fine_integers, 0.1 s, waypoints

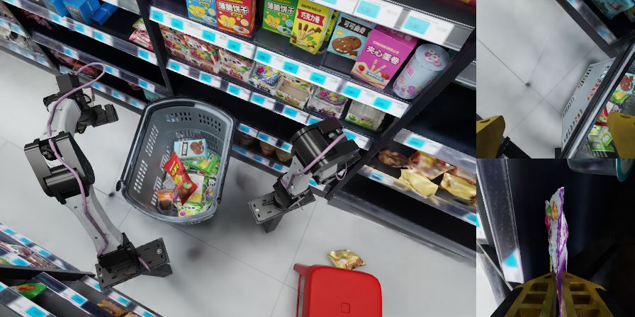R 100 -497 -133, 50 -54 -68, 46 -50 73, 3. L 491 226 -58, 32 -2 -95, -5 -100 0, 93. Camera -185 -23 865, 36 -15 -92, -39 -92 0
10001,-49688,-13329,21842,8582,3726,290,49067,22635,-5841,30905,-748,5082,9339

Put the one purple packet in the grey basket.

9912,-46353,-10561,21939,8571,3833,0,48995,22553,-6170,30944,-688,4999,9440
